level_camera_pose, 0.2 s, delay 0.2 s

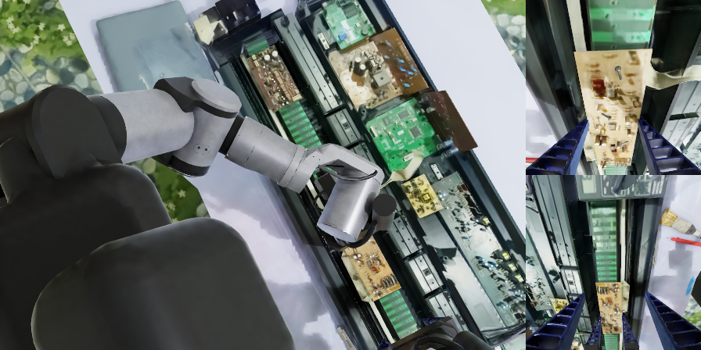R 255 1066 -100, 2 99 12, -89 7 -45, 77. L 187 1166 76, 15 98 -12, 87 -8 48, 62. Camera 1227, 0 99 17, 100 0 0
R564766225502599512411507455077 L547791269515598488587492548062

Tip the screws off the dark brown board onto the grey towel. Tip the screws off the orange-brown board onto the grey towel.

R564766225502599512411507455079 L546789270514598488587494548022
